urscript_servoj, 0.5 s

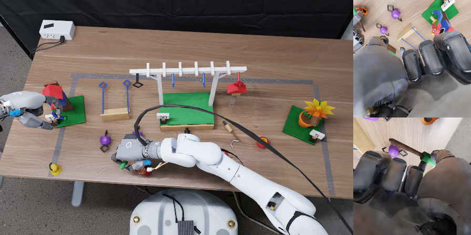R joints -29 -22 -60 -103 -52 18 34, 337 227 87, -7 22 -97, -55 -82 -14, 12, tips -43 -156 231, -41 -175 232, -20 -146 137, 1 -146 132, 19 -154 122. L joints 91 63 -51 -110 -1 -14 -62, 404 406 296, -12 -34 -93, 99 6 -15, 30, tips -35 150 232, -34 190 234, -8 146 136, 12 148 131, 31 153 121. Camera 26 25 1133, 43 2 -90, 5 -100 0
servoj([-0.4996, -0.3759, -1.0465, -1.8043, -0.9115, 0.3059, 0.5996]) # right
rq_move(222) # right
set_thumb([-0.043, -0.156, 0.231]) # right
set_index([-0.041, -0.175, 0.232]) # right
set_middle([-0.020, -0.146, 0.137]) # right
set_ring([0.001, -0.146, 0.132]) # right
set_little([0.019, -0.154, 0.122]) # right
servoj([1.5833, 1.1007, -0.8838, -1.9221, -0.0217, -0.2412, -1.0788]) # left
rq_move(175) # left
set_thumb([-0.035, 0.150, 0.232]) # left
set_index([-0.034, 0.190, 0.234]) # left
set_middle([-0.008, 0.146, 0.136]) # left
set_ring([0.012, 0.148, 0.131]) # left
set_little([0.031, 0.153, 0.121]) # left

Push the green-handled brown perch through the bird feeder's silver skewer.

servoj([-0.7046, -0.5973, -0.9565, -2.1826, -1.1296, 0.1160, 0.5453]) # right
rq_move(255) # right
set_thumb([-0.043, -0.155, 0.231]) # right
set_index([-0.041, -0.174, 0.232]) # right
servoj([1.5003, 1.3645, -0.6065, -1.6864, -0.2643, -0.3587, -0.9656]) # left
rq_move(172) # left
